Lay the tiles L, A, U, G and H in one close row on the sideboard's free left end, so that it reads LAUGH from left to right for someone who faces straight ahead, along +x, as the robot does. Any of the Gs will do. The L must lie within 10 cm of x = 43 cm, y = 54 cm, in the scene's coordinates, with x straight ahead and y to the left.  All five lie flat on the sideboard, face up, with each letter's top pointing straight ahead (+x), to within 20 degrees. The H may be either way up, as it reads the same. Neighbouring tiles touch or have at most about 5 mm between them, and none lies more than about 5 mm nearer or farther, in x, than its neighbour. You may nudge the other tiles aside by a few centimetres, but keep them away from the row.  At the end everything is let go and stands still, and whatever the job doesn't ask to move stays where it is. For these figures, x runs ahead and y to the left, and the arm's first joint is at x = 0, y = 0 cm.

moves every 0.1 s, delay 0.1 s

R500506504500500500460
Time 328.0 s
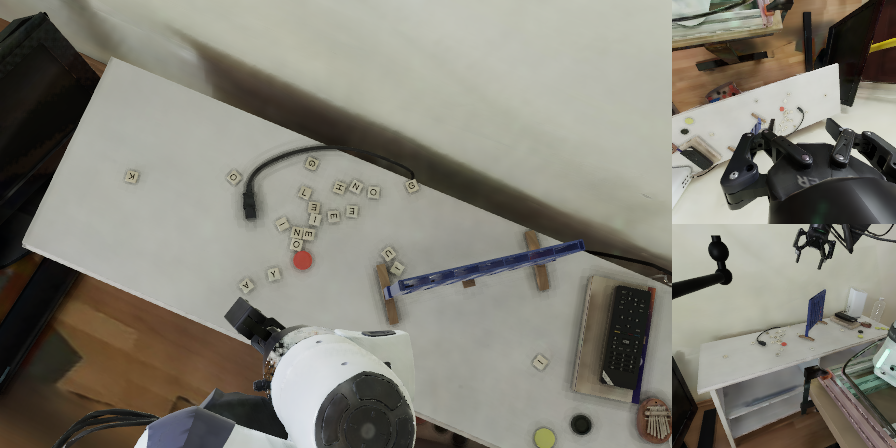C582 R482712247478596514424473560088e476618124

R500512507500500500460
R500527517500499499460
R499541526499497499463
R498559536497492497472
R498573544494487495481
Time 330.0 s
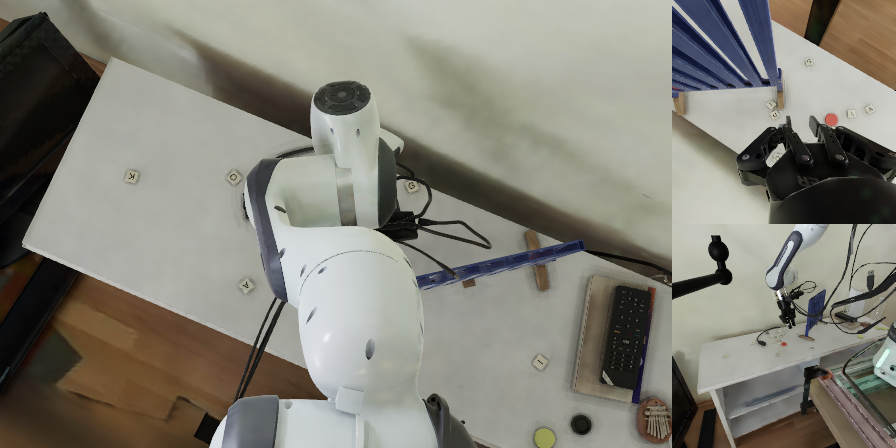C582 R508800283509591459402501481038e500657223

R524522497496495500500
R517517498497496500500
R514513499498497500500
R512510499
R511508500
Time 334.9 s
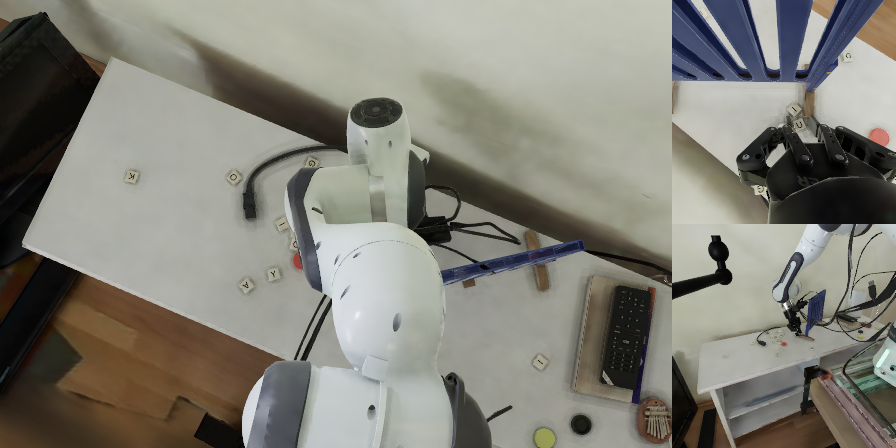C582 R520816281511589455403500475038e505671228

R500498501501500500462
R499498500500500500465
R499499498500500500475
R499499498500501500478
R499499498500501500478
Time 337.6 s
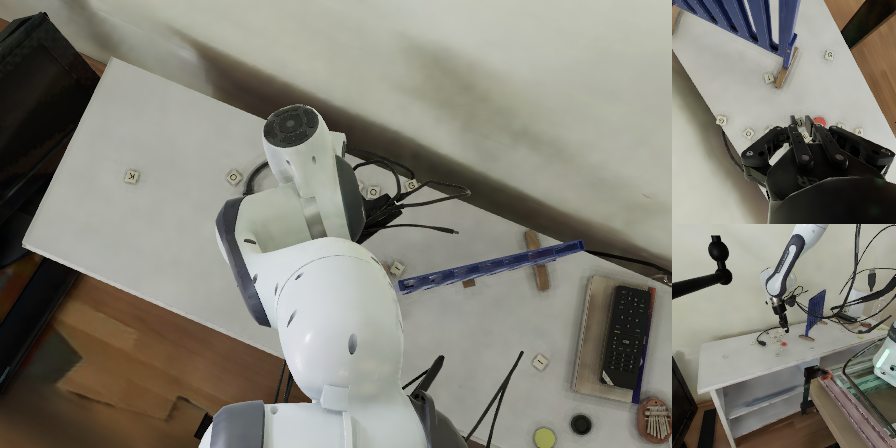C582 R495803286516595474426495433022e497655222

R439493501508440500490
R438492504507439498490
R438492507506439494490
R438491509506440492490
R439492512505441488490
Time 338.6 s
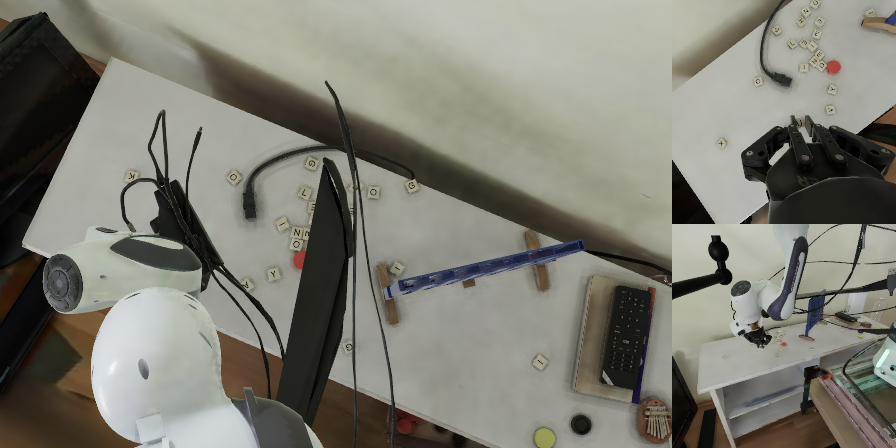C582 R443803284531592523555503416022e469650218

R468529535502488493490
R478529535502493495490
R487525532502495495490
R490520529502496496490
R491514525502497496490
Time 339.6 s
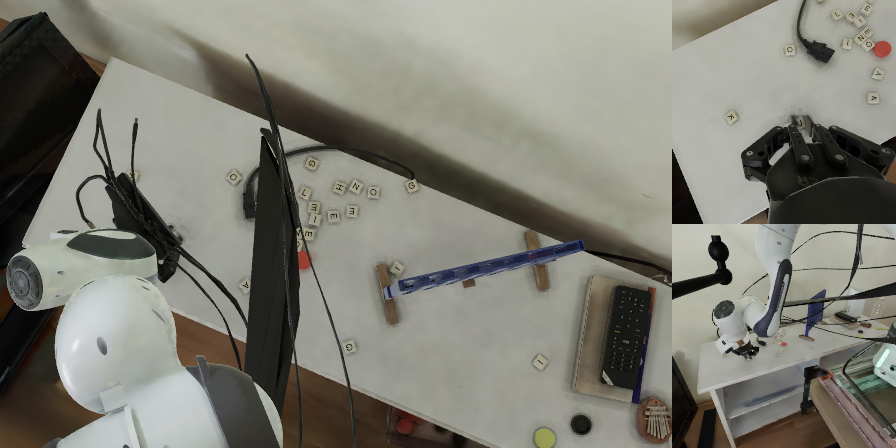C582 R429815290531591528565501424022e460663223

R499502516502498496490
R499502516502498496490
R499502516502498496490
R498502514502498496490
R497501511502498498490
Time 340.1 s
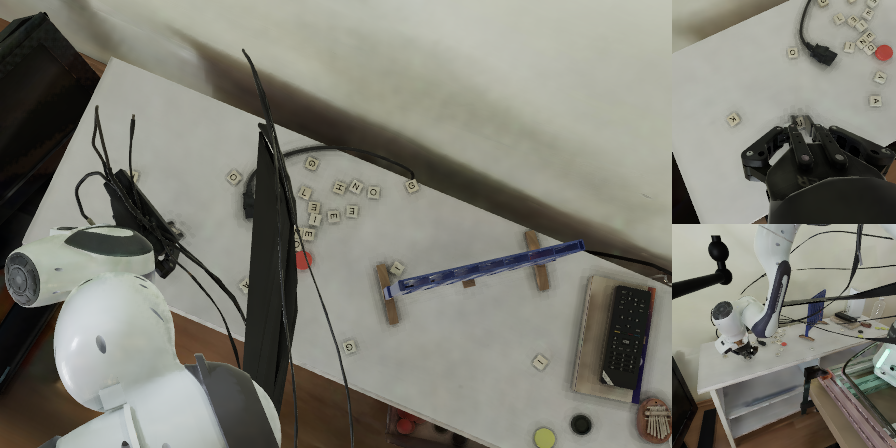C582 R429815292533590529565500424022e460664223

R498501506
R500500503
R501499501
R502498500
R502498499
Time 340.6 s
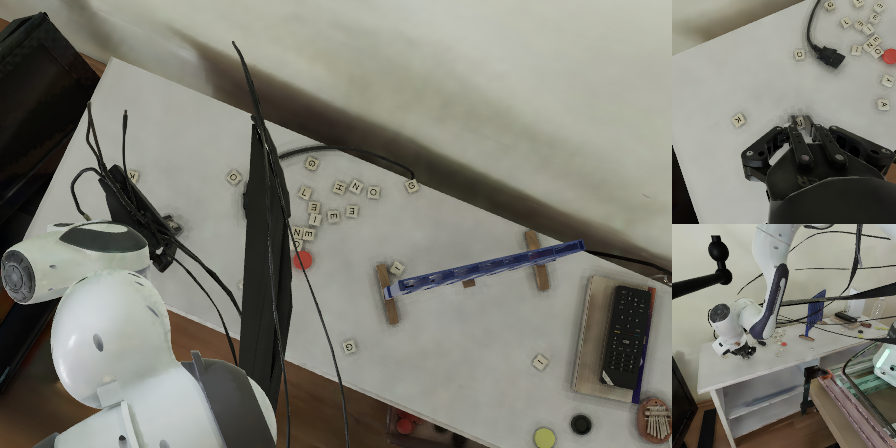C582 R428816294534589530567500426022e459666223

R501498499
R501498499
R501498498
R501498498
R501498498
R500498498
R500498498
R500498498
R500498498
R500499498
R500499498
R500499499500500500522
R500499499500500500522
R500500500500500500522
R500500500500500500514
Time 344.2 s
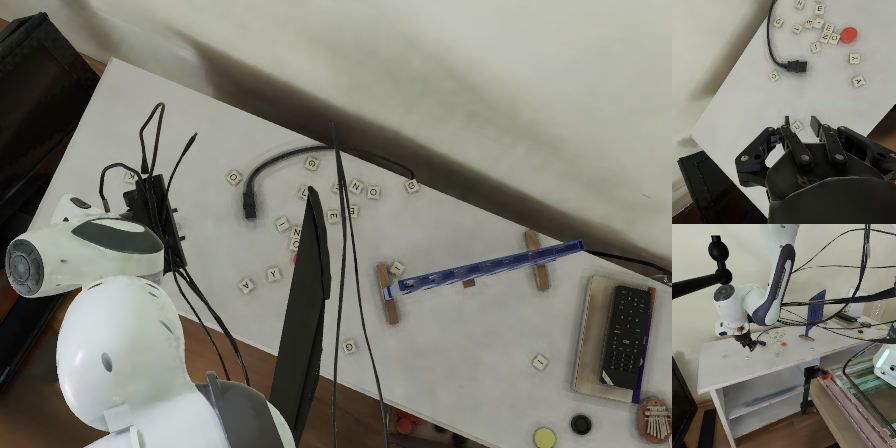C582 R434803292529592527520521404040e464654220

R523490475508557521500
R522492476507557520500
R522493477506558519500
R521493478505558518500
R521494479505558517500
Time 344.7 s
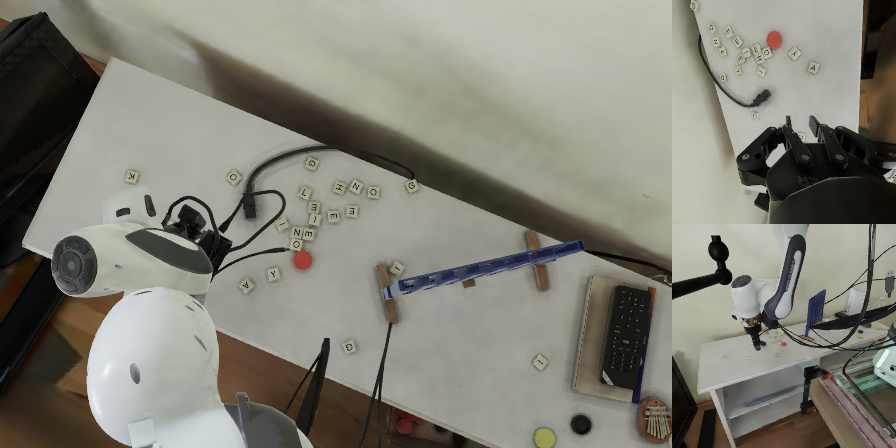C582 R443802284521596518445527421038e469648217

R521494479504558516500
R521495479503559515500
R521495480501559514500
R521496480501559513500
R521498481500559512500
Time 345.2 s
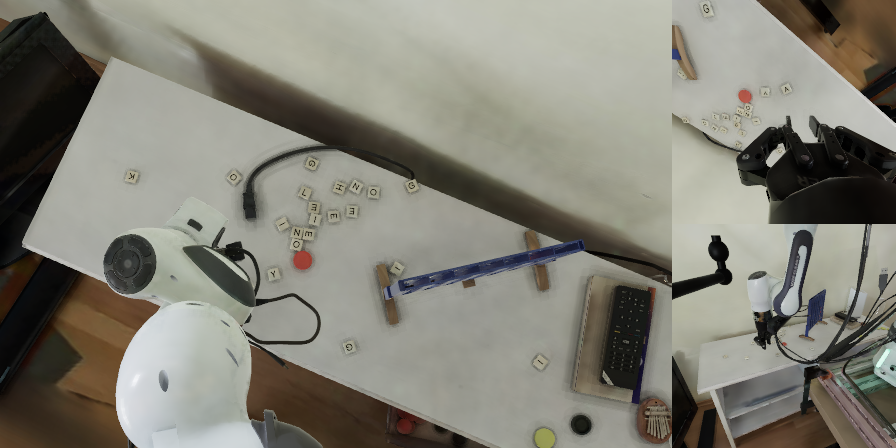C582 R451802277512599510402513484038e473644215

R521500481499559511500
R521505481498559510500
R521509481497559509500
R516517485497548507500
R510523489497537506500
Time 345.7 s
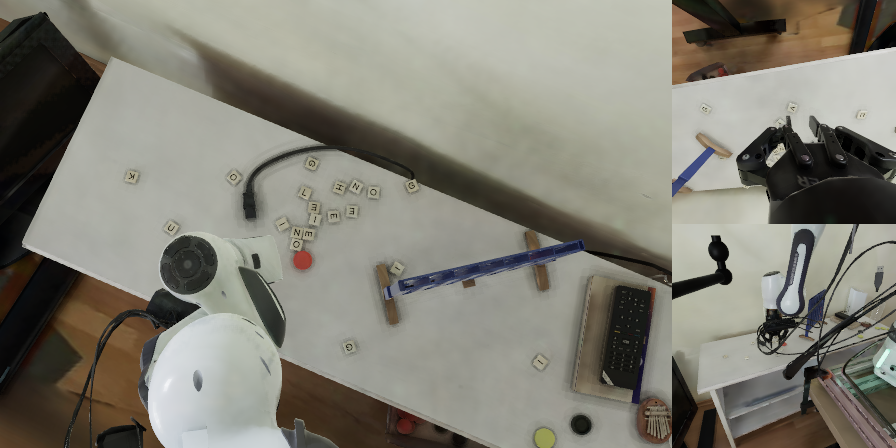C582 R461805270503600502421501562038e478643215

R503525494498523504500
R498525498499513503500
R496520501499506502500
R496516504499503501500
R497511506
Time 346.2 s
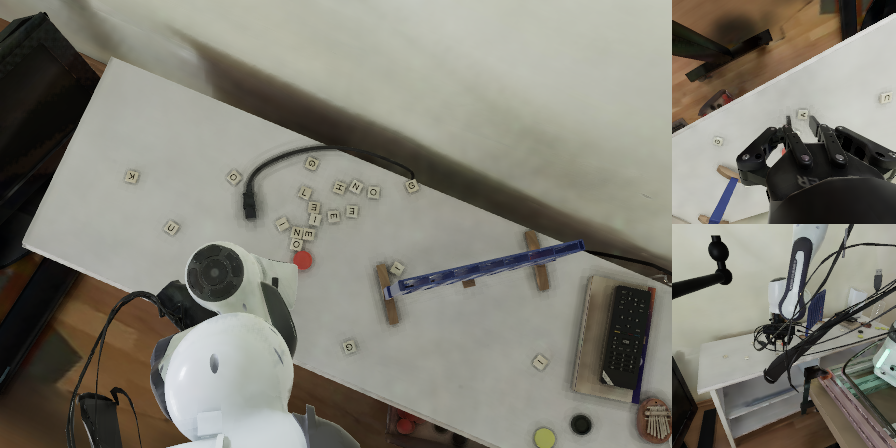C582 R462811267501600500434501575038e479646218

R497508507
R497507507
R497506506
R497506506
R497506505
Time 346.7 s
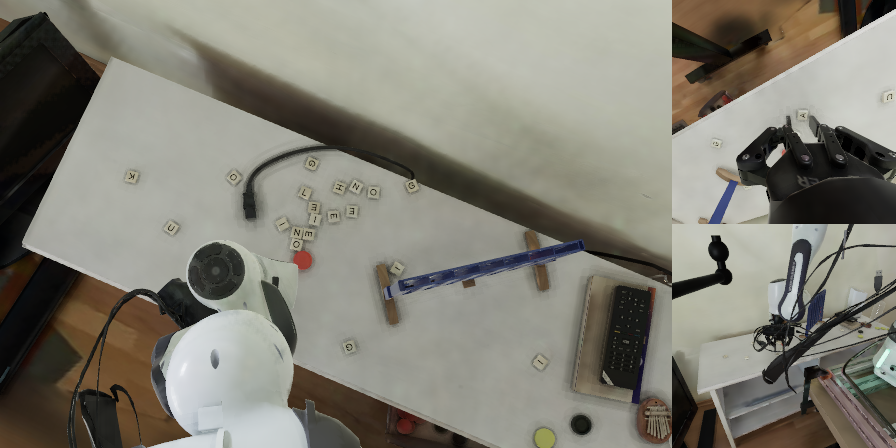C582 R462812268501600500435501576038e479648218

R497505503
R497503501
R498501500
hold
R500498499
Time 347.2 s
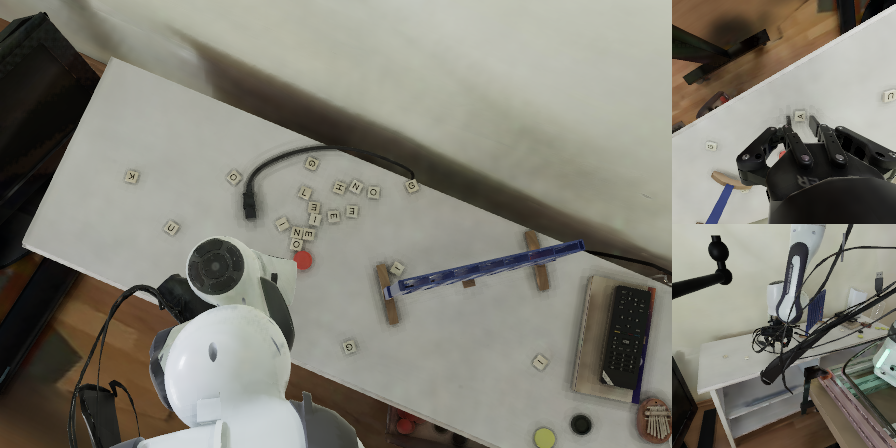C582 R462813269500600500435500576038e478649220

R501498498
R501498498
R501498498
R501498498
R501498498
R501498498
R501498498
R501498498
R501498498
R501498499
R501498499
R501498499
R501498499
hold
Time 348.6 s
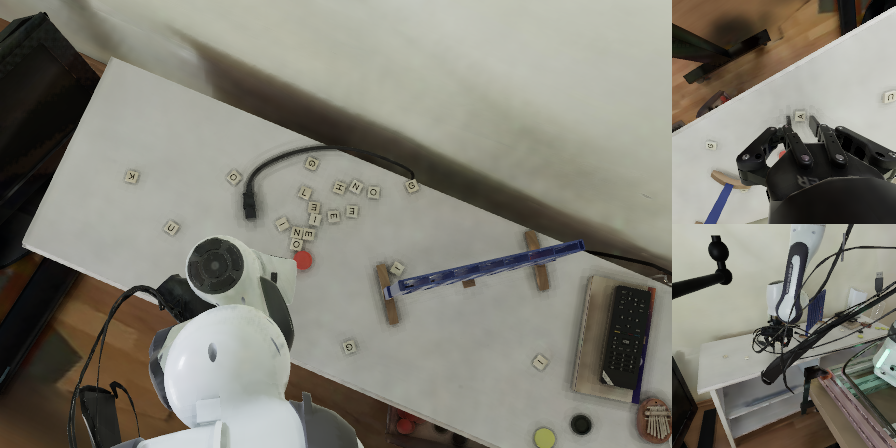C582 R462813269501600499435501576038e478649219

hold
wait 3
R499503501
R497506502500501501500
R497508502500502501500
R497510502
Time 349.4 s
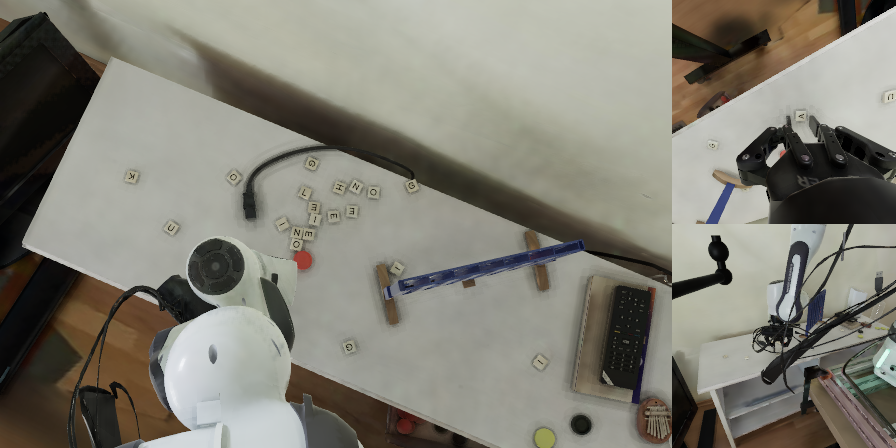C582 R462813268500600499435501576038e478649219

R497512502
R497513502
R497513503
R497512504
R497512506
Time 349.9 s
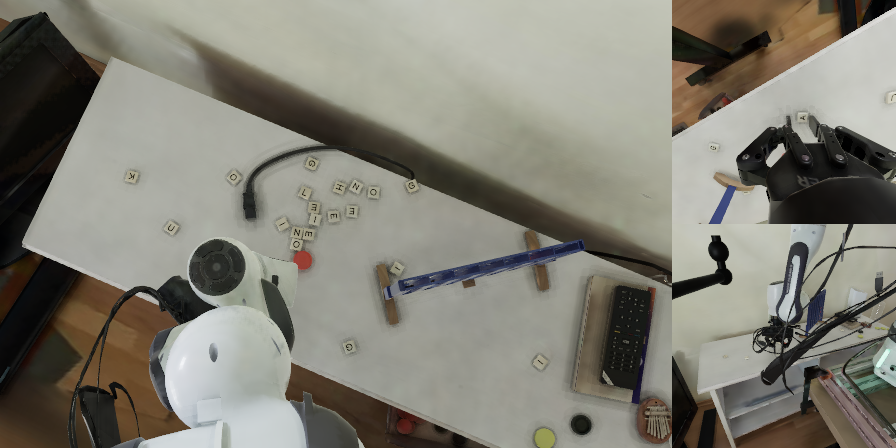C582 R462814267500600499436501577038e478649220

R496512506
R496513507
R496513507
R496513508
R496513508
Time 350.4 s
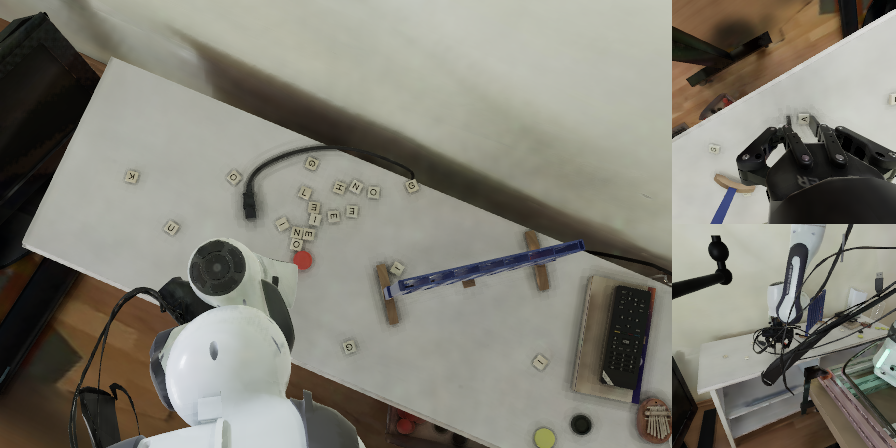C582 R462815267500600498436502577038e478650220

R496512508
R496512508
R496511508
R496511508
R497510508
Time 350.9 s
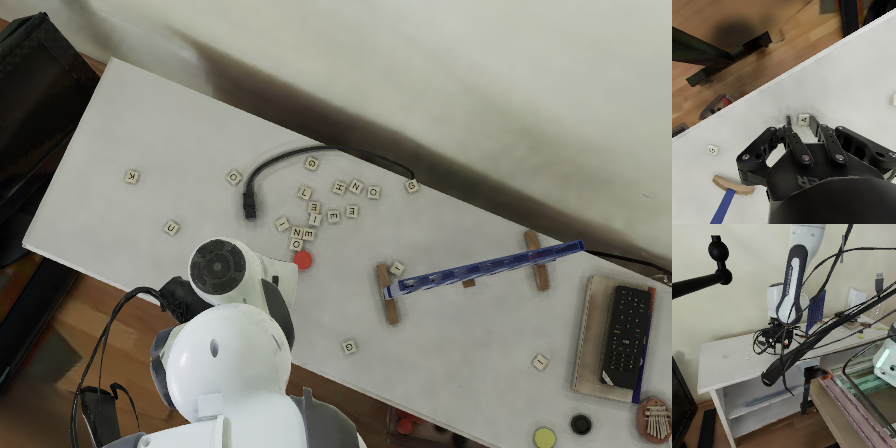C582 R462816268500600498436502577038e478651221

R497508506
R498504503
R500500500500500500500
hold
hold
hold
R500499499
R500498499
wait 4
R500498499500500500462
R500498499500500500462
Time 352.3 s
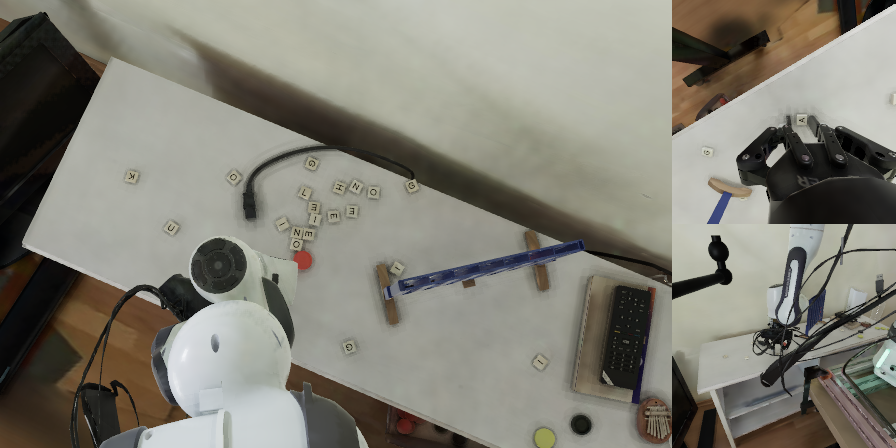C582 R461817269500600499436501577036e478652221

R501498499500500500466
R502499498499500500475
R502499497499500500483
R502499498499500500483
R502499498499500500483
R502499497
R502499498
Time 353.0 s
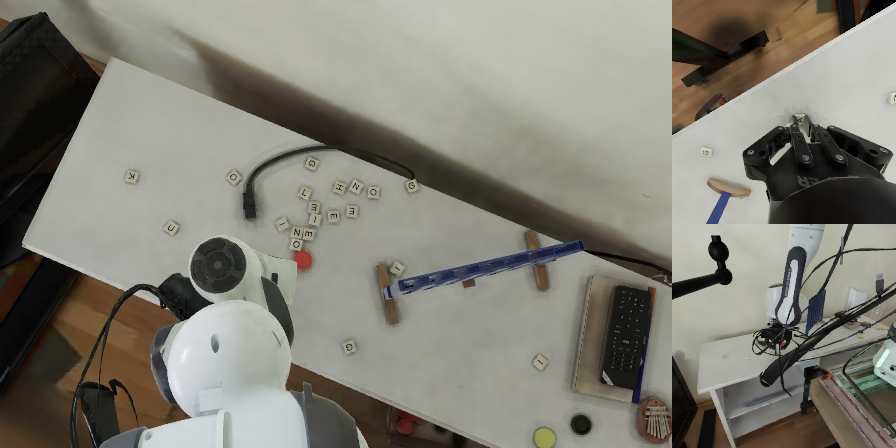C582 R461817269499600499436500577017e478652221

R501499498
R501493498
R500486498
R494471503500492500490
R487457508501483500490
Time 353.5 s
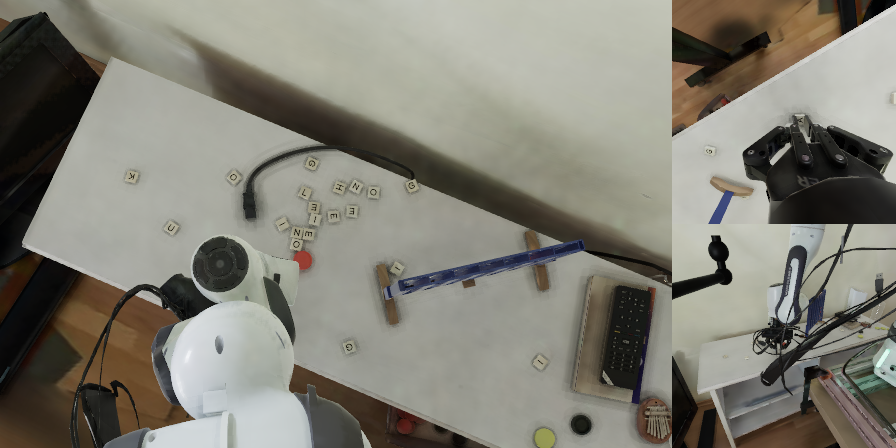C582 R462816268500600498436502577017e479651220

R476456516502468500490
R469461521502455500490
R465473525502447500490
R463485530502443500490
R462495534502442500490
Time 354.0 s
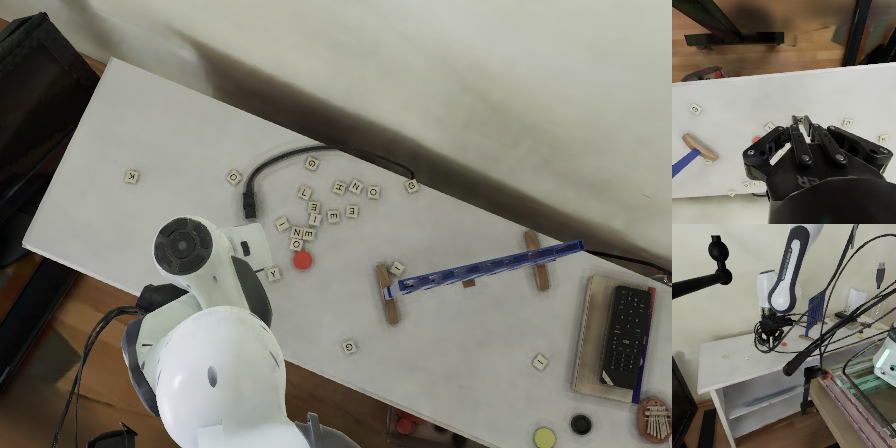C582 R452802272499600498408500538017e480644216

R460501536502441500490
R458507538502441501490
R457510539502441501490
R456511540501441501490
R456511541502441501490
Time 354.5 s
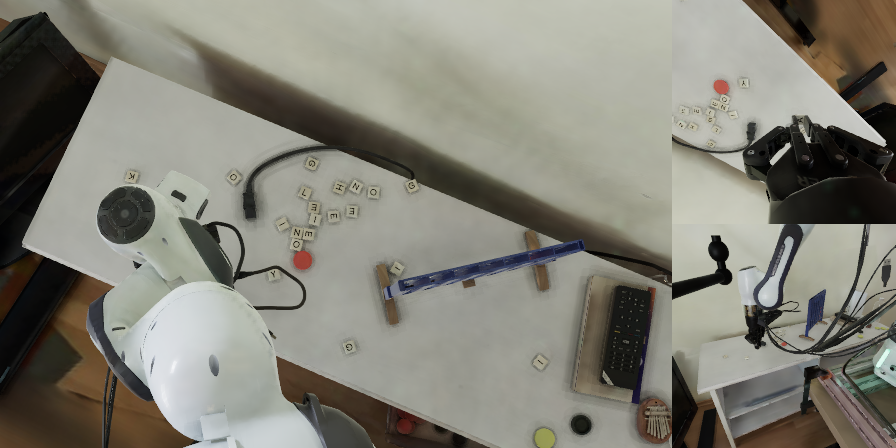C582 R436799282501600498410500455017e481649219

R453514543502444501490
R451518545502446501490
R461530539502461501490
R471541534502475501490
R487545523502487500490
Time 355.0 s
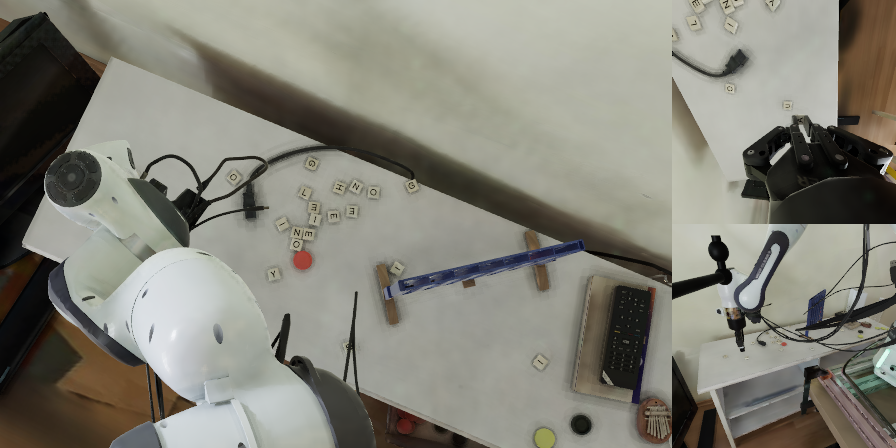C582 R423801292500600498450498414017e479658225

R496543515502494500490
R502534511503497499490
R503526510504499499490
R500519511504499500490
R498515511505499500490
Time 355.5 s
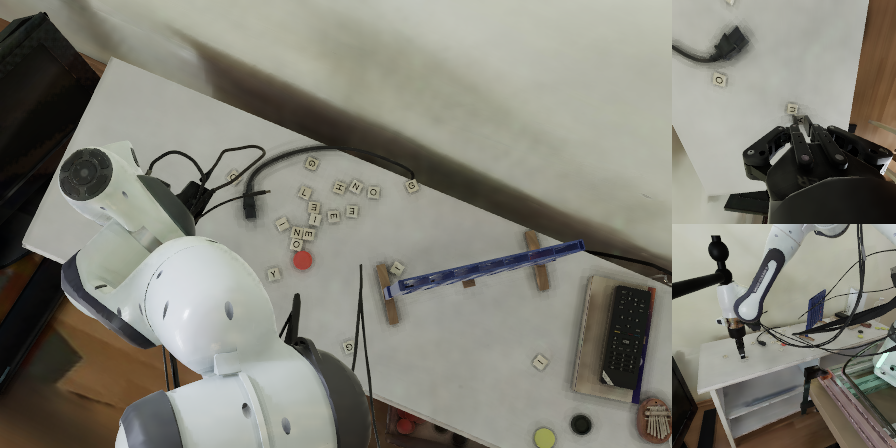C582 R423812292501600495456496410017e479668229

R497513512505499501490
R496513512505499501490
R496512511505499501490
R495511511505499501490
R495510511505499501490
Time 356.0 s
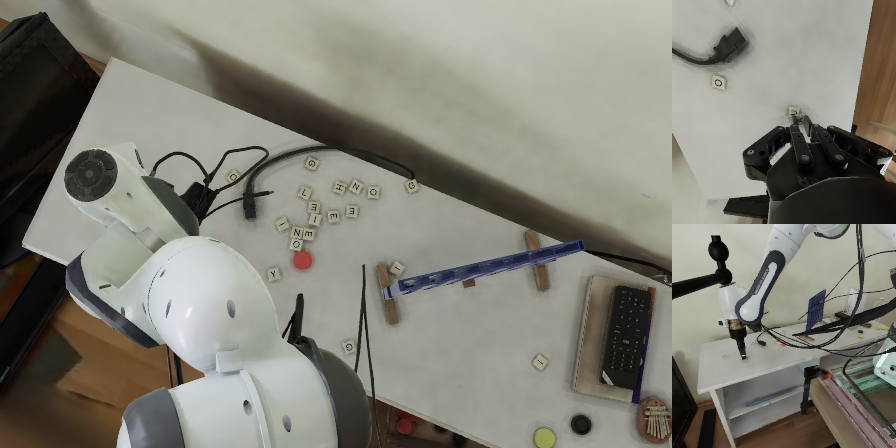C582 R424814292501600495456496410017e479669229

R494510511505499501490
R494510511505499501490
R495509509504500500490
R496507506
R497503504
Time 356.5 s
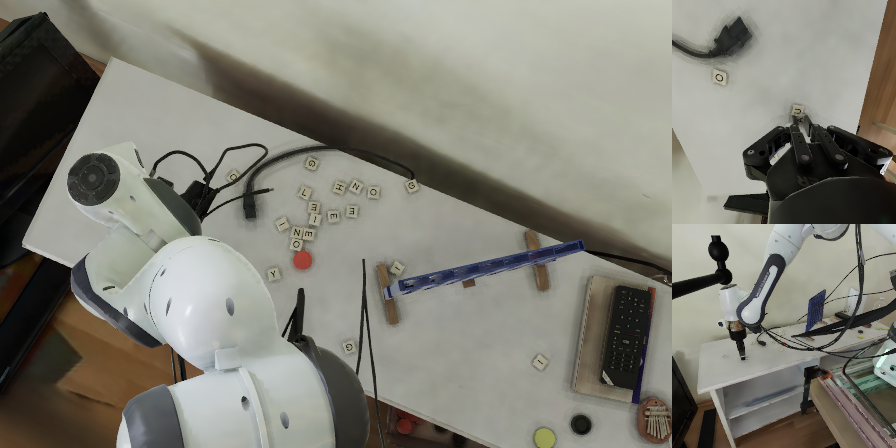C582 R423815294500600499458499409017e478670230

R498503502
R500503500
R501502499
hold
R501498500
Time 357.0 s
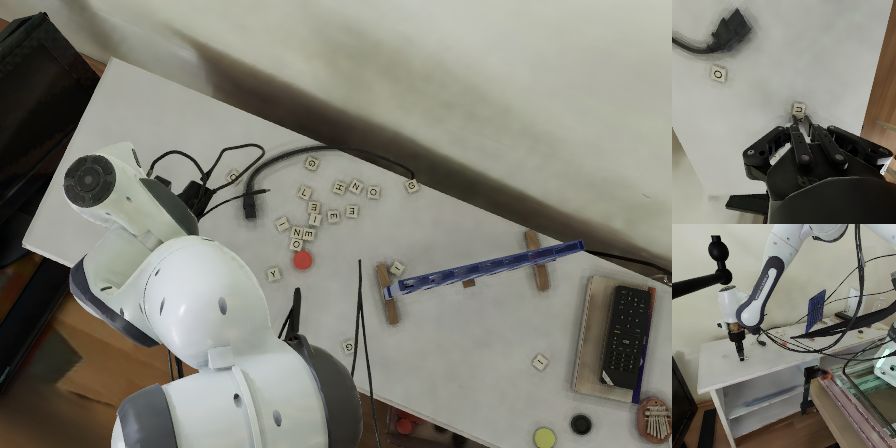C582 R423817295500600500457500410017e477672230

R501498500
R501498500
R501498500
R501498499
R501498499
R501498499
R501498499
R501498499
R501498499
R501498499
R500498499
R500498499
R500498499500500500521
R500498499500500500521
R500498499500500500521
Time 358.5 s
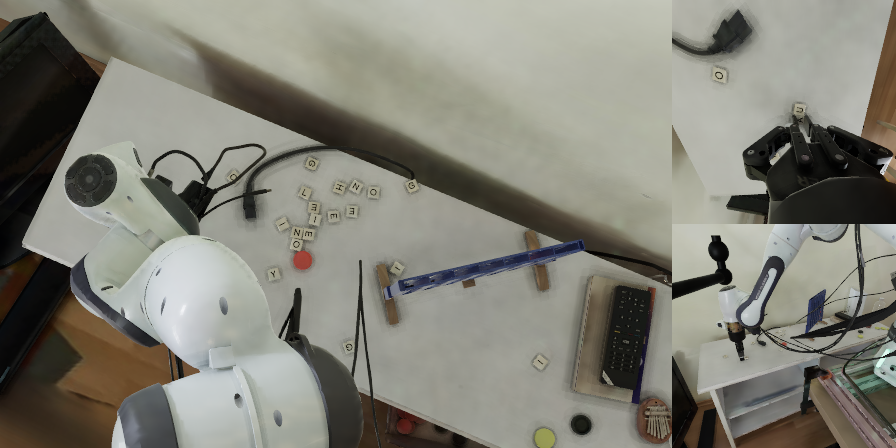C582 R423817295500600500457500410021e477672230

R500498499500500500512
R500499498
R500499498
R500500497
R500500498
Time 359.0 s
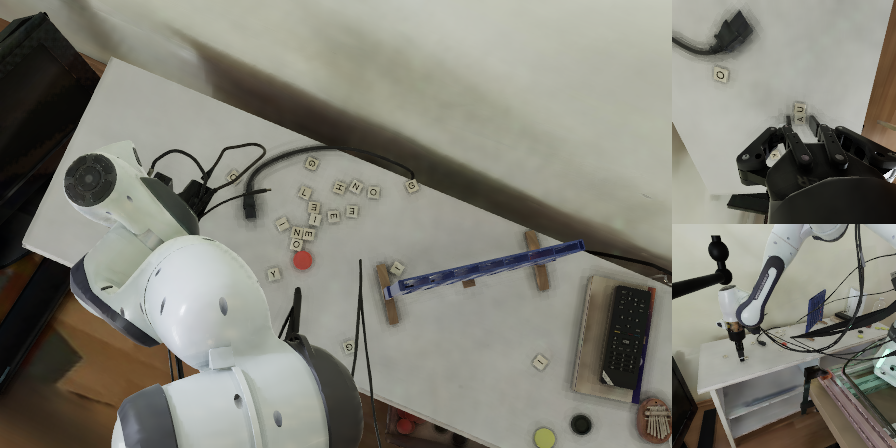C582 R423816296500600500457500410038e477671230

hold
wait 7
R500492500
R500485500
R508468502
R517455503
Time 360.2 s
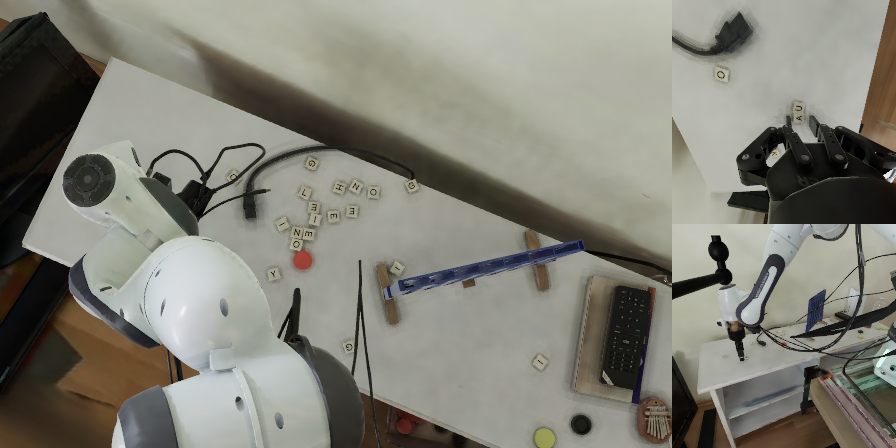C582 R422813296499600501457500410038e480668229

R545456507499498499500
R570462509498497499500
R589477511497496499500
R597489511496496500500
R596497511496496500500
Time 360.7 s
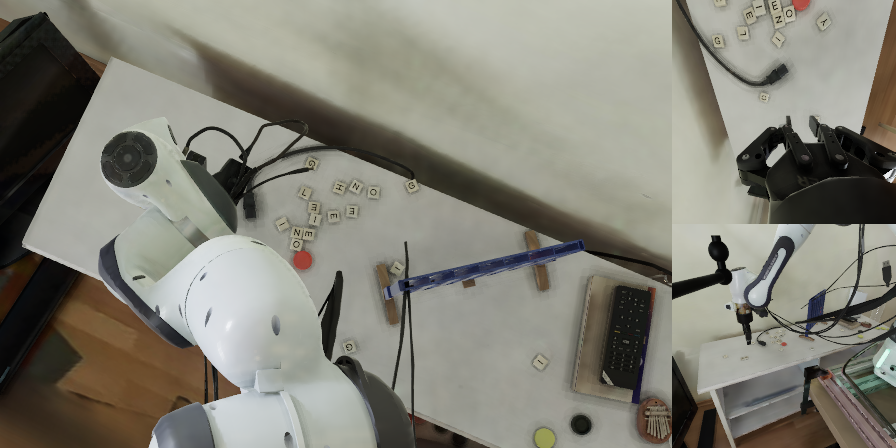C582 R443801302501600503457503410038e489659225

R591500513497495501500
R581507513497495501500
R572514514498496501500
R549524512498497501500
R528534512498497502500
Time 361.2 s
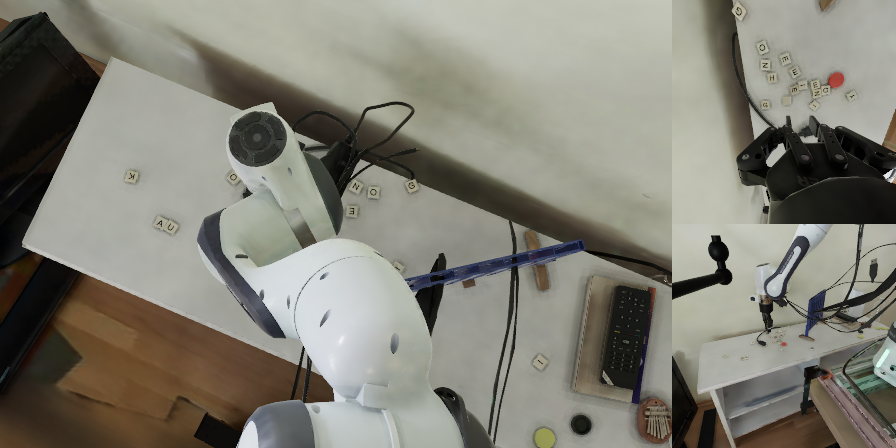C582 R479802306502600501460502408038e505659223

R507535511499497502500
R497533512499498502500
R494526512
R496520513
R497515513
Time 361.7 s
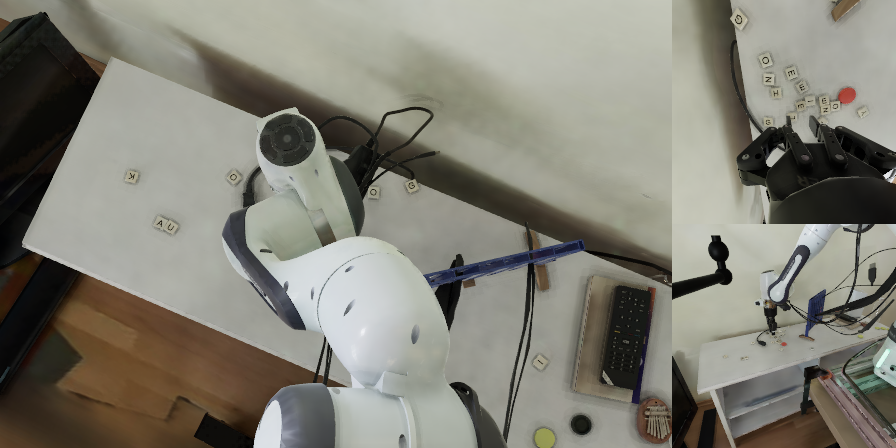C582 R484810306501600499460499408038e508665225

R498511513
R499509512
R499509511
R499509511
R499509510
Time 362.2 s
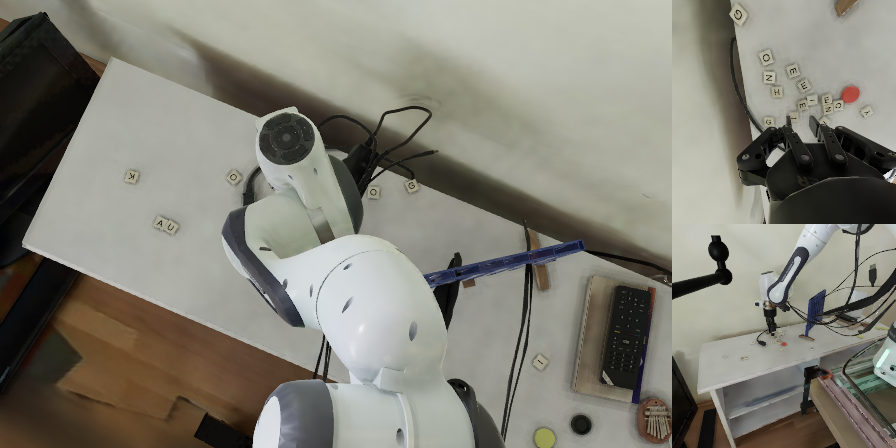C582 R484811307501600499461499408038e508666225

R498508509
R498506506
R499504504
hold
hold
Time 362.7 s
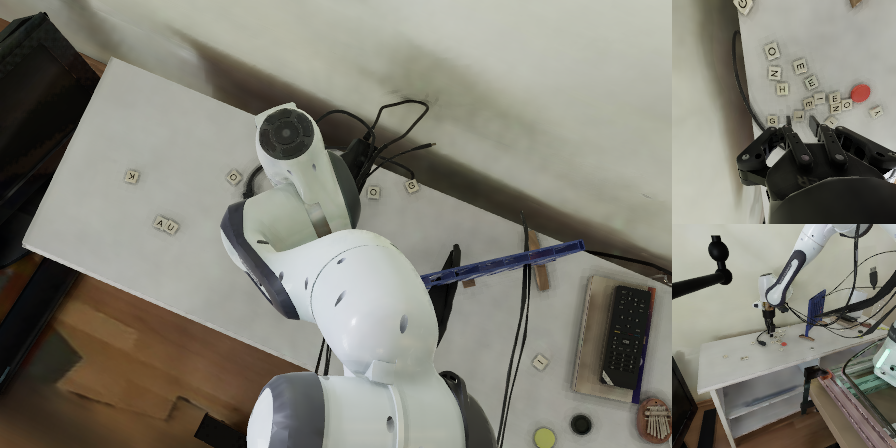C582 R483813309501600499462500407038e506669227

R501498499
R500498498
R500498498
R500498498
R500498498
R500498498
R500498498
R500498498
R500498498
R500498498
R500498498
R500498498
R500498498
R500498498
R500499498
hold
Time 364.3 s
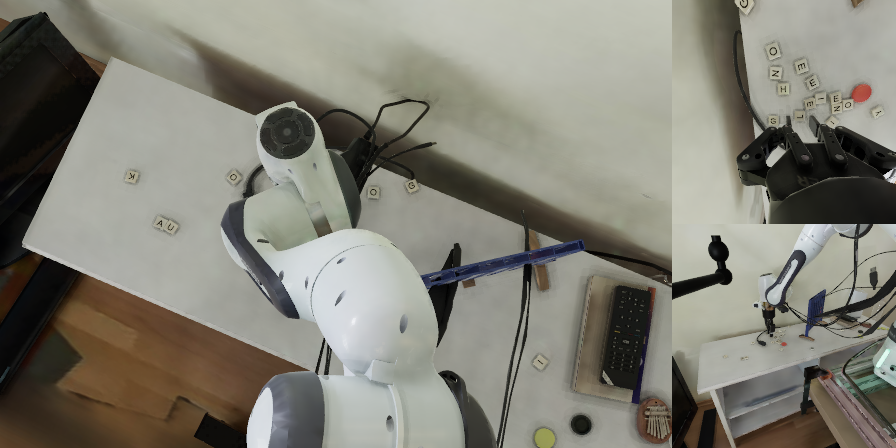C582 R484813310501600499462500407038e506669227

hold
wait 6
R498502499
R497505499
R497507499
R498508500
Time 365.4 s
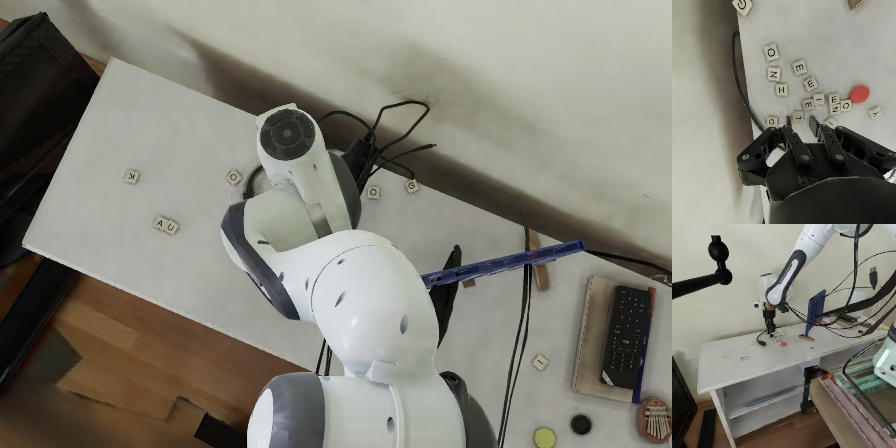C582 R484813309501600499462499407038e506669227

R498508501
R498509502
R499509503
R499510503
R499510504
R499509504
R500509504
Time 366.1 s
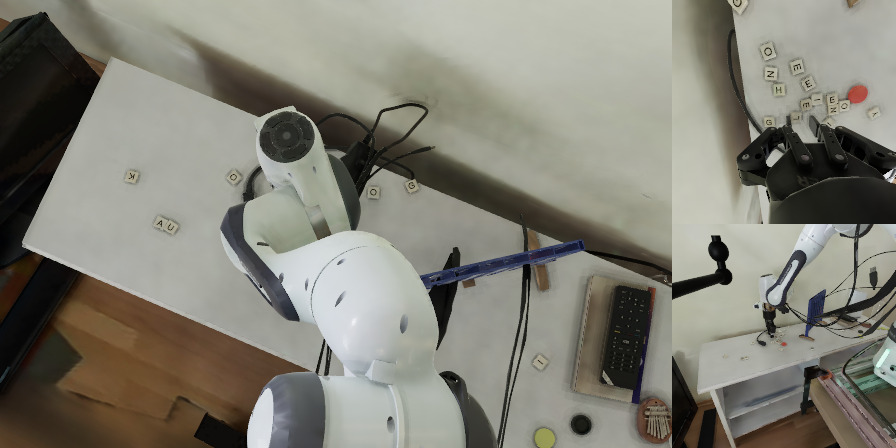C582 R483814308500600498462499407038e506669227

R500508504
R500508504
R500507504
R500506504
R500503505
